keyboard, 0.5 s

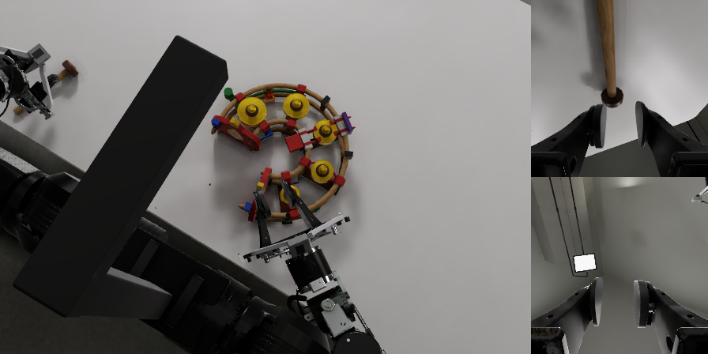R 10 932 179, -38 -10 92, -92 -4 -38, 35. L -423 1127 447, 29 80 53, -63 -26 73, 34. Camera 1193, 0 98 21, 100 0 0

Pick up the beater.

R> a4 f35 s18 k8 e12 j23 L> f1
